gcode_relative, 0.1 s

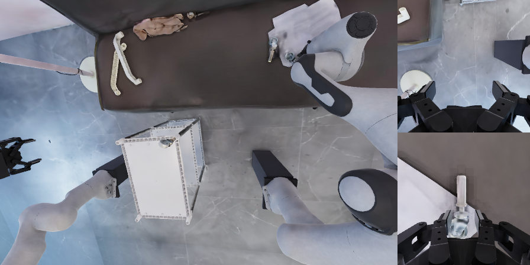R 684 -627 58, -1 0 -100, -89 46 1, 36. L 330 572 416, 1 0 -100, -100 3 -1, 85. Camera 513 -261 882, -22 17 -96, -5 -98 -17

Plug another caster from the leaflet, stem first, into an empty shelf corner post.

T1 G91 G1 X0.3 Y-0.4 Z-5.7 A0.0 B0.0 C0.0 S36.2
